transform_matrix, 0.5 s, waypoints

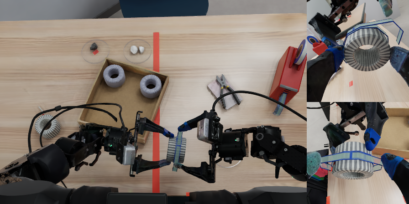R 184 -48 159, 6 91 -40, 99 -11 -11, 84. L 185 -26 135, -13 -99 -1, -84 12 -54, 62. Camera -1 -11 865, 39 3 -92, 2 -100 -3
right matrix: 0.140 0.988 0.058 0.184 0.391 -0.109 0.914 -0.048 0.910 -0.105 -0.402 0.159; gripper: 0.084
left matrix: -0.533 -0.836 -0.129 0.185 0.057 0.116 -0.992 -0.026 0.844 -0.536 -0.014 0.135; gripper: 0.062

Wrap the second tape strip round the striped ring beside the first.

right matrix: 0.139 0.989 0.058 0.183 0.400 -0.109 0.910 -0.049 0.906 -0.104 -0.411 0.142; gripper: 0.068
left matrix: -0.538 -0.834 -0.123 0.185 0.066 0.104 -0.992 -0.027 0.841 -0.542 -0.001 0.137; gripper: 0.046
